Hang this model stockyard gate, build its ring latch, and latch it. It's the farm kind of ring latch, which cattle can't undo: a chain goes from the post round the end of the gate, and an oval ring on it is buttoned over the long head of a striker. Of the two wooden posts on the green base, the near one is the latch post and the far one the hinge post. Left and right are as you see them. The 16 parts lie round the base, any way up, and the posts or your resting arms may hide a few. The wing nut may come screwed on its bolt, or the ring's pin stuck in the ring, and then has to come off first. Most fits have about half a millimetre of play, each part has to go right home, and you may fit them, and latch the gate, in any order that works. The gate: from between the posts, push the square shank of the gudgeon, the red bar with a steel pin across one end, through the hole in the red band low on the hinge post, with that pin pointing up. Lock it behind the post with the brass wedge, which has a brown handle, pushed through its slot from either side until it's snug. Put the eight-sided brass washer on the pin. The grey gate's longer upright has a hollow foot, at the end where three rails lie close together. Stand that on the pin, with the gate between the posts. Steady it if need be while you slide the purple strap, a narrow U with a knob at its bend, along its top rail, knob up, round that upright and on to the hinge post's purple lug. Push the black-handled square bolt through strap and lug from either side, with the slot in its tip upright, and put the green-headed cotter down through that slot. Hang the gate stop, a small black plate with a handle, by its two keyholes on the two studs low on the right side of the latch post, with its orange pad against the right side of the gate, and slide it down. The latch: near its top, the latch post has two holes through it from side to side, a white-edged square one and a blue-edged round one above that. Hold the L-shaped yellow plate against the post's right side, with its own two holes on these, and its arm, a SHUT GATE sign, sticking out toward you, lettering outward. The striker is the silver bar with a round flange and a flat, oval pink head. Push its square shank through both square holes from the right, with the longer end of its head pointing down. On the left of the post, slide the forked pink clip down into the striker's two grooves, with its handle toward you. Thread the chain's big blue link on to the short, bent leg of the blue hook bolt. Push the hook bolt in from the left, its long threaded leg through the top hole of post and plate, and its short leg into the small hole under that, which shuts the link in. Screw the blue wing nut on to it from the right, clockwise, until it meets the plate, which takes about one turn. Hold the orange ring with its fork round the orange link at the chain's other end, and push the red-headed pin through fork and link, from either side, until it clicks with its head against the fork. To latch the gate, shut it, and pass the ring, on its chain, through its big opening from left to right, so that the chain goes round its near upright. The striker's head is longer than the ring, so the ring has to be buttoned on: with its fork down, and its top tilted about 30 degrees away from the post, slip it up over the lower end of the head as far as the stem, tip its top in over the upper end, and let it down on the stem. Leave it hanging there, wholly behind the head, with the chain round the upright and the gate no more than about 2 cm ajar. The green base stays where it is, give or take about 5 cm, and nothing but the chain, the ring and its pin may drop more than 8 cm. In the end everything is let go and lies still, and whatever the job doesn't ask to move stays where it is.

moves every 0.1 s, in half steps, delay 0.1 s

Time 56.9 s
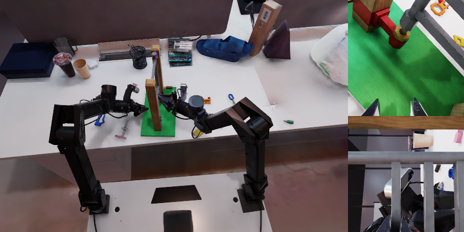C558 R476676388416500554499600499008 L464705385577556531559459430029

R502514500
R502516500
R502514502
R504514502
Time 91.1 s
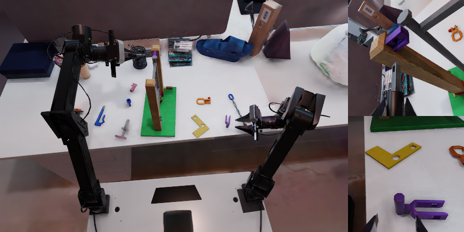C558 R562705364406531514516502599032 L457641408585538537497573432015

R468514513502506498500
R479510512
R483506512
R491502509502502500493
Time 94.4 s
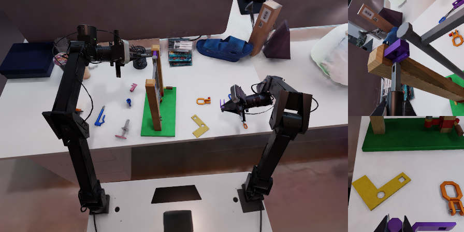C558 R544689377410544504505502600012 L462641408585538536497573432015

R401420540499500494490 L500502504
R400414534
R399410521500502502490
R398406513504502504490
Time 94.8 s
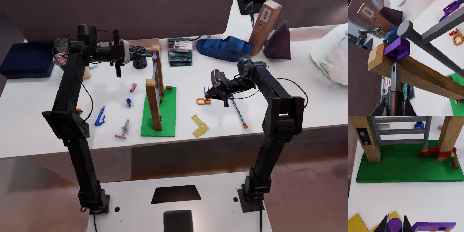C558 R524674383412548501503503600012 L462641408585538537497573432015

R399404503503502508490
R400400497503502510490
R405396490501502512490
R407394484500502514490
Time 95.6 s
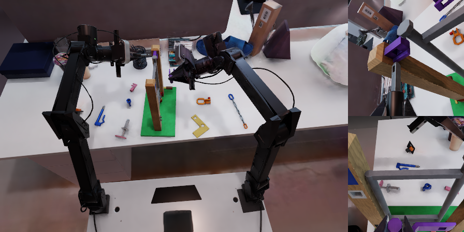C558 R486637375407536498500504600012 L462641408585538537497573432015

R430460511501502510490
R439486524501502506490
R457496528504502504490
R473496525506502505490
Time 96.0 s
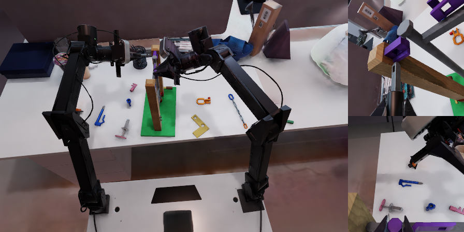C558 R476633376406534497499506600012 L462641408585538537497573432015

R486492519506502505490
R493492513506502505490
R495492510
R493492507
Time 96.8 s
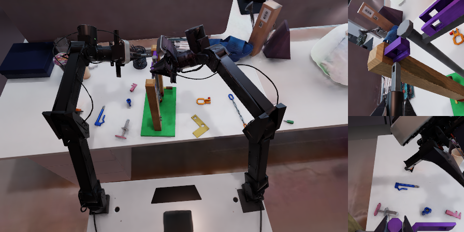C558 R473633379405532499500505600012 L462641408585538537497573432015

R498498502
hold
hold
hold
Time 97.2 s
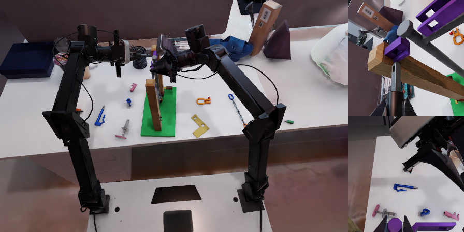C558 R473633379405532499501504600012 L462641408585538537497573432015

R499502506502500500490
R501506512504502502490
R502504518
R502498520
R502494520
R500498516
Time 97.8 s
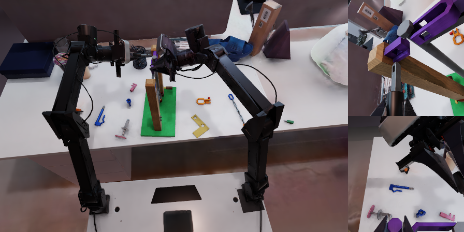C558 R473633383405531501502502600012 L462641408585538537497573432015

R501498508
hold
R500496496
R501496494
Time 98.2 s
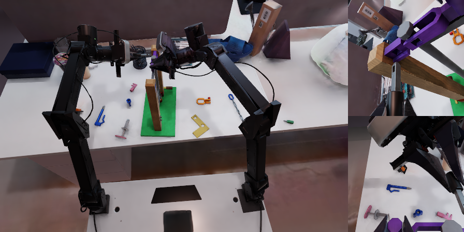C558 R472634385405531502502502600012 L462641408585538537497573432015

R502498496
R502498496
hold
hold
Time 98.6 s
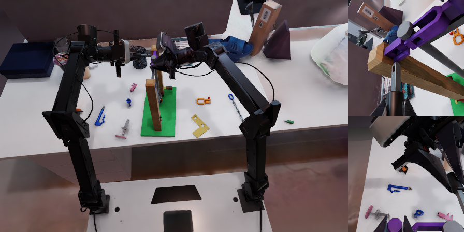C558 R473633384405531501501502600012 L462641408585538537497573432015

hold
R502498502502502500490
R503498506
R503496510
R502496514
R500500516
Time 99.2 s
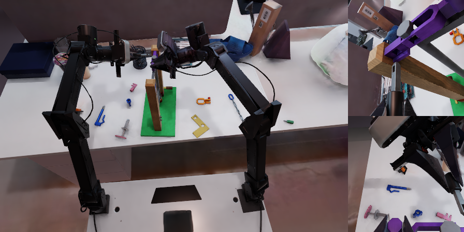C558 R473633385405530501502502600012 L462641408585538537497573432015

R500500516
R501500512
R500500514
R501500512
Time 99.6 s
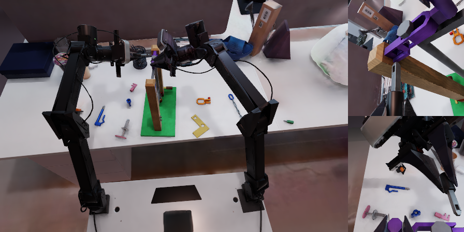C558 R473633387405531501502502600012 L462641408585538537497573432015

R501500508
R502500504
R502500504
R502500504
R502500504
R502500504
R502500504
R502500504
R502500504
R500500504
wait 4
R501502510
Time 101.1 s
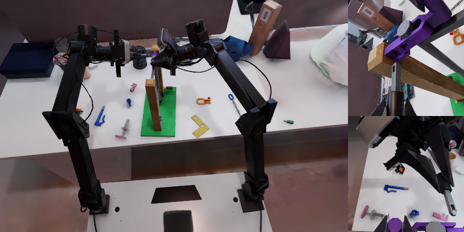C558 R473633388405530501502502600012 L462641408585538537497573432015

R500504518
R500504520
R500506518
R501506506
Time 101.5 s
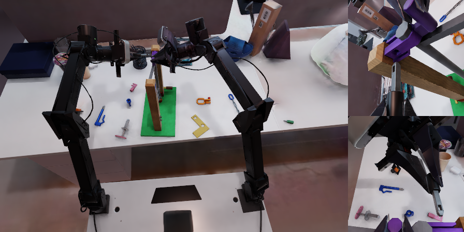C558 R473633392405530503503501600012 L462641408585538537497573432015

R500506498
R500506498
R500506498
R500506498
R500506498
R500506498
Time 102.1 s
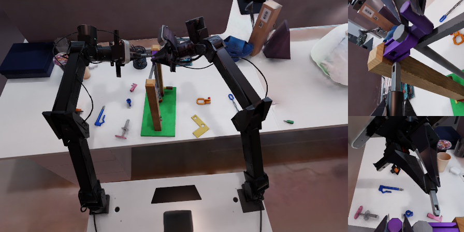C558 R473633393405530502502501600012 L462641408585538537497573432015

R500504500
R500504498
hold
hold
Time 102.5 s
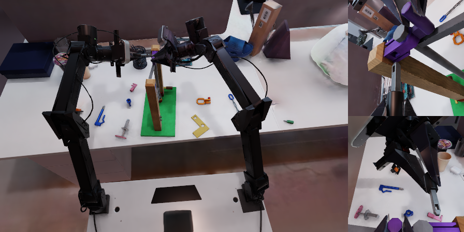C558 R473633393405530502502501600012 L462641408585538537497573432015

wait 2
L504498500
L508498499
L510498499502500500490
L510498501504500502490
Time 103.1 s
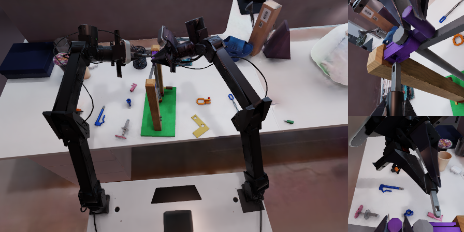C558 R473634393405530502502501600012 L463641408585538537496573432015

L510498503
L510498501
L512498501
L512498501
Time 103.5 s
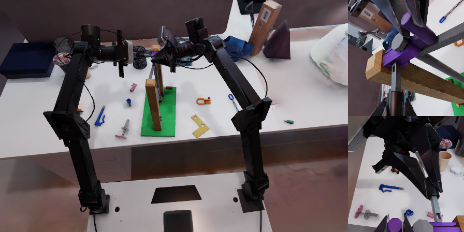C558 R473634393405530502502501600012 L465641408585538537496574433015

L514498501
L514498500
L510498499
L506498499
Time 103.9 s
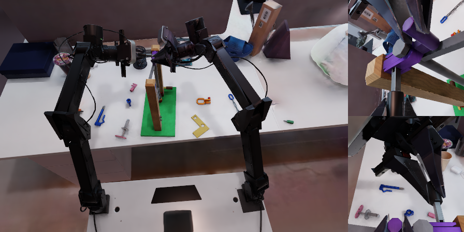C558 R473634393405530502502501600012 L467641408584539537496574433015

L504498500
hold
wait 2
L508498499
L518498500
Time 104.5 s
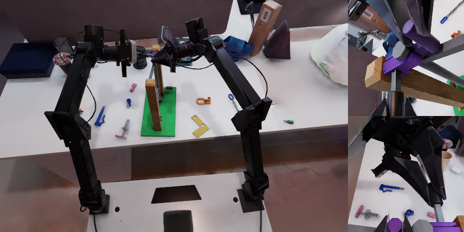C558 R473634393405530501502501600012 L468641408584539537496574433015

L524498501
L524498501
L520498500
L518498498502502498490
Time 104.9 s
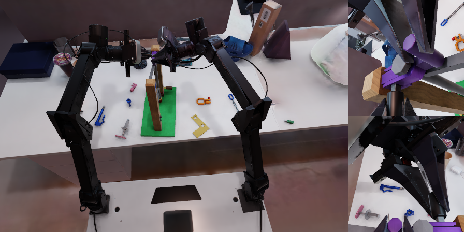C558 R473634393405530501502502600012 L472641408585539537495574433015

L510498499
L504498498
L504498498
L504498498
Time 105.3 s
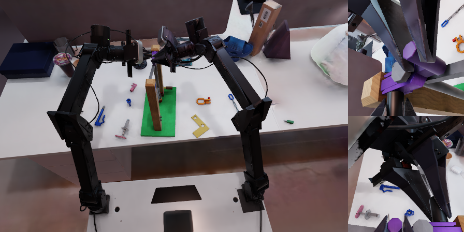C558 R473634393405530501502502600012 L473641408585538537495574433015

L504498498
L504498498
L504498498
L504498498
L504498498
L502498498
L504498498
L502498498
L502498498
R500500502500500500514 L502498498
R502500502500500500509 L502498498
R502498500500500500506
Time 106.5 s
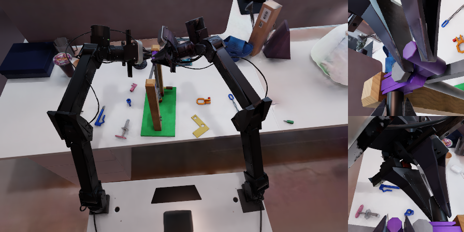C558 R473634393405531502503502600017 L473641408585538537496574433015

R500496498
R514492498
R528486497
R547480497
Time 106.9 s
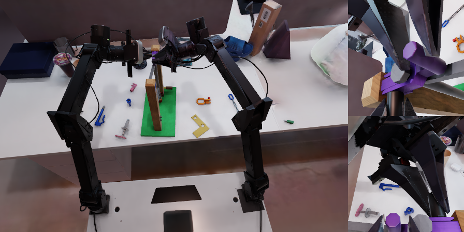C558 R475634393405532503504503600020 L473641408585538537496575433015

R555474492
R558482488504500498500
R556490484507506493500
R581510480510518481500
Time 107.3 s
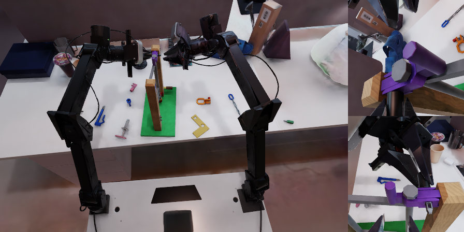C558 R486632394406533506507501600020 L473641408585538537496575433015

R608528483513528471500
R626542485514532465500
R626554485514530463500
R623566483510526459500
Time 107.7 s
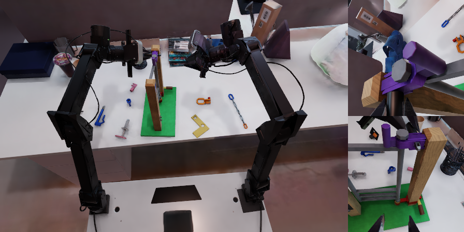C558 R507639391417550526525492596020 L473641408585538537496575433015

R621570483508524459500
R619574481504522458505
R617574480502520458505
R617576480501516456500
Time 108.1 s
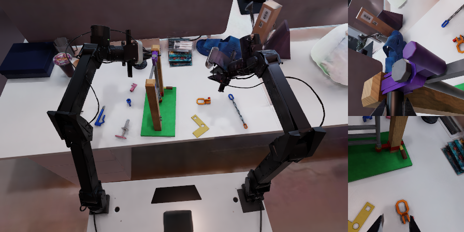C558 R532653389439568541538480590023 L473641408585538537496575433015

R617576480497516455500
R619576479493514455500
R619576479491512455500
R621574479487510454500
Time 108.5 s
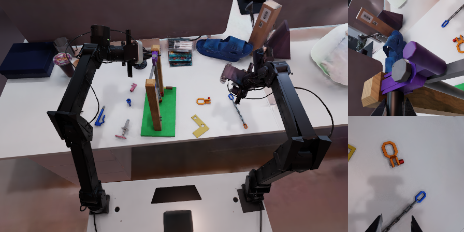C558 R557669385467584544541471586025 L473641408585538537496575433015

R621570479483508454500
R623566479479506455505
R625568477472504457505
R627566475468504458500
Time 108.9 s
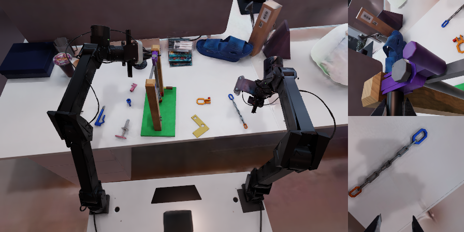C558 R582682381497594535539469587028 L473641408585538537496575434015

R627564475466502460500
R627562477464500464500
R627560479461498468500
R619554483463498472500
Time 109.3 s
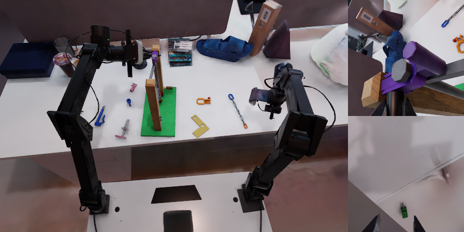C558 R608695375522597513535480591029 L473641408585538537496575434015

R610550484464498476500
R586542487472496483505
R568534487477496488505
R543522493483496492500
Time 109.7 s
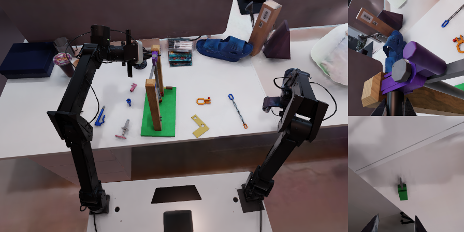C558 R628704372535593493533494594032 L473641408585538537496575434015

R531518493487498495500
R513510495492498499500
R504504496
hold
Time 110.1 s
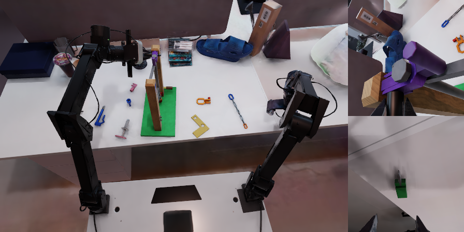C558 R634706371538592488533499594033 L473641408585538537496575434015

hold
R498504498
R498504498
R498502498
hold
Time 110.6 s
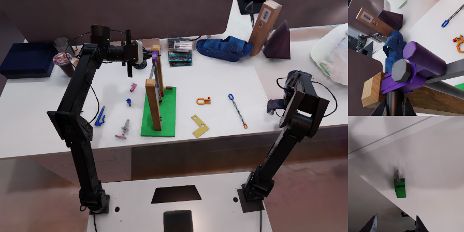C558 R634706371538592487532500595033 L473641408585538537496575434015

hold
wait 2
R504514500501496506500
R510526499504492515500
R516536500508490521500
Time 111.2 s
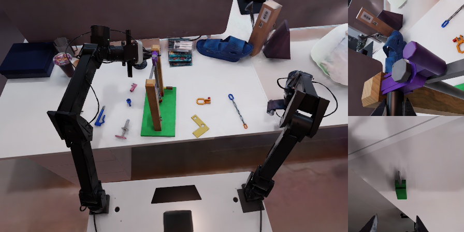C558 R634708370536593488531501595033 L473641408585538537496575434015

R516538504508490521500
R510534505506490515500
R506528505503494510500
R504522504501496506500
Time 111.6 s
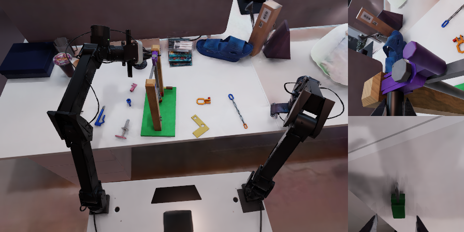C558 R637714370526596492526501596033 L473641408585538537496575434015

R504520502
R504512502504500500493
R502510500502500500493
R500504502502500500469
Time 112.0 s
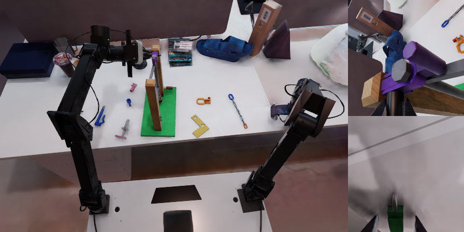C558 R637717370524597493525501597029 L473641408585538537496575434015

R498502502502500500472
R498502502502500500487
R498502502500500500489
R498502500500500500489
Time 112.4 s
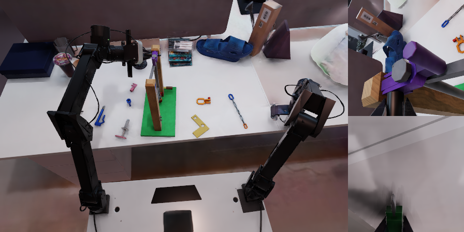C558 R638717370525597493525500597011 L473641408585538537496575434015

R498502500500500500489
R496488502
R494472501
R494460501
R496454502
R496464500
R496470500
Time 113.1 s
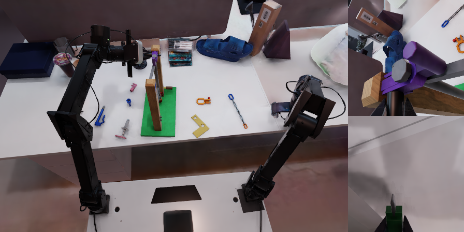C558 R637712371524597493525500597011 L473641408585538537496575434015

R498480500
R500486500
R500490500
R500490502
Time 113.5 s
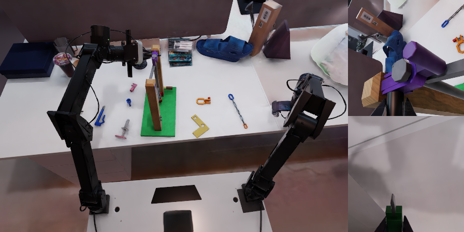C558 R636710371524597493525501597011 L473641408585538537496575434015

R500490500
R502492500
hold
hold
